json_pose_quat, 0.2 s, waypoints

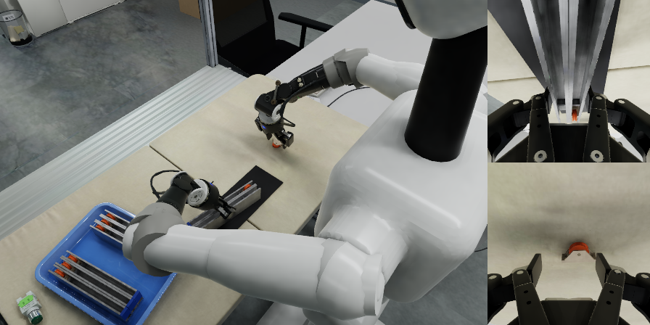R 435 -287 43, -1 -33 -94, 100 -2 0, 65. L 388 27 47, -9 -53 -85, 98 -18 1, 43. Camera -22 428 881, 43 -50 -75, -76 -65 0
{"right": {"position": [0.435, -0.287, 0.043], "rotation": [0.117, 0.705, 0.689, -0.120], "gripper": 0.065}, "left": {"position": [0.388, 0.027, 0.047], "rotation": [0.180, 0.738, 0.615, -0.212], "gripper": 0.043}}

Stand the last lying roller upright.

{"right": {"position": [0.443, -0.296, 0.046], "rotation": [0.134, 0.698, 0.692, -0.128], "gripper": 0.066}, "left": {"gripper": 0.000}}
